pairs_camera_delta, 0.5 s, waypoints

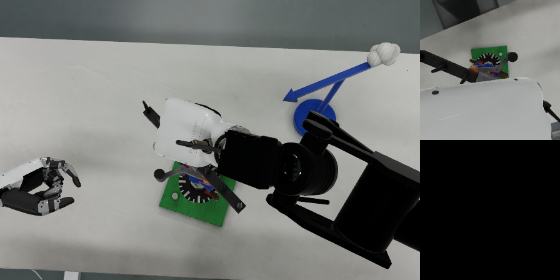R -30 18 667, -3 41 91, -92 -37 14, 13, tips -42 134 182, -43 171 195, -48 131 147, -67 136 137, -87 143 129. L -230 89 738, 98 19 -11, 21 -79 58, 23, tips 18 112 196, 17 171 199, 28 130 154, 49 134 148, 71 139 144. Camera 956, 0 -30 -96

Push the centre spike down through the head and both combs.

R: position x=+3 y=+3 z=+8 rotation rx=-0.8 ry=+0.9 rz=-0.2 grip=+15 thumb thumb_x=+0 thumb_y=-2 thumb_z=+1 index index_x=+0 index_y=+3 index_z=+0 | L: position x=+0 y=+0 z=+0 grip=+6 thumb thumb_x=+0 thumb_y=+1 thumb_z=+0 index index_x=+0 index_y=-1 index_z=+0 middle middle_x=+0 middle_y=+0 middle_z=+0
